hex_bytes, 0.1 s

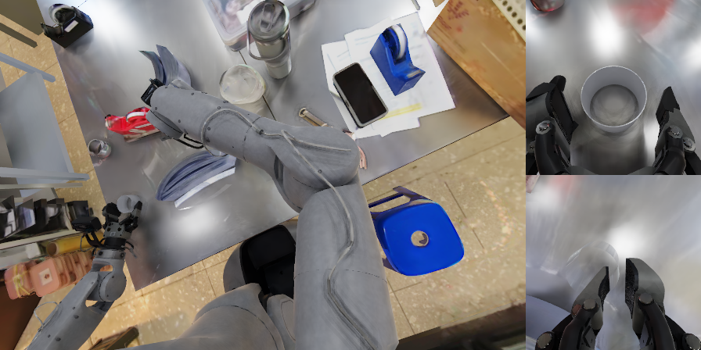R -348 629 232, -33 90 27, 63 0 78, 15. L -605 651 -42, -6 37 93, 100 0 7, 84. Camera 682, -21 97 7, 98 21 0

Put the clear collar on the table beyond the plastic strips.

800800800800800800DED8027FD7F38008008004E2
